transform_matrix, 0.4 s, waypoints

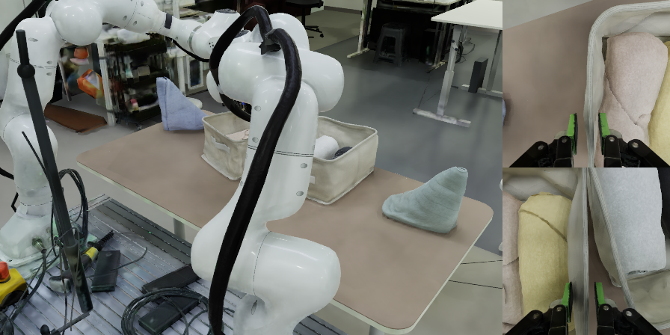R 547 25 120, 31 -8 -95, -25 -97 0, 28. L 642 221 121, 11 -3 -99, -25 -97 0, 28. Camera -498 -811 732, 67 57 -47, 65 -76 0
right matrix: 0.918 -0.246 0.310 0.547 -0.233 -0.969 -0.080 0.025 0.320 0.002 -0.947 0.120; gripper: 0.028
left matrix: 0.962 -0.250 0.112 0.642 -0.248 -0.968 -0.029 0.221 0.115 0.000 -0.993 0.121; gripper: 0.028

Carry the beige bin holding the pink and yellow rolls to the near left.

right matrix: 0.918 -0.246 0.310 0.548 -0.233 -0.969 -0.080 0.025 0.320 0.002 -0.947 0.121; gripper: 0.000
left matrix: 0.961 -0.250 0.119 0.642 -0.248 -0.968 -0.031 0.221 0.123 0.000 -0.992 0.120; gripper: 0.000
